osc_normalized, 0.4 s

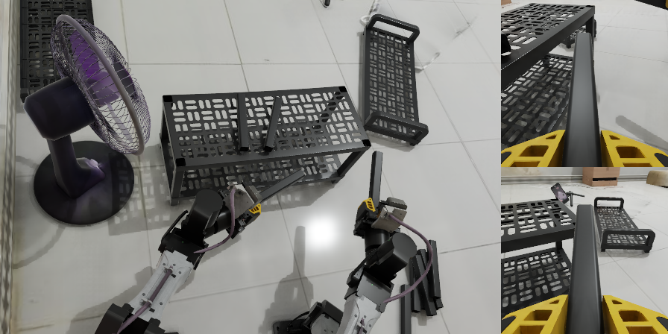R 251 -349 261, 94 -31 -14, -30 -95 5, 22. L 282 -48 222, 45 -86 -23, -89 -46 -1, 22. Camera -112 217 1093, 47 -26 -84, -13 -96 23

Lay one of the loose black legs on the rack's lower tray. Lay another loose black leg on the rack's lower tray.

[0.034, 0.082, -0.249, 0.036, 0.076, 0.057, 1.00, 0.026, 0.035, -0.198, 0.028, 0.035, 0.185, 1.00]
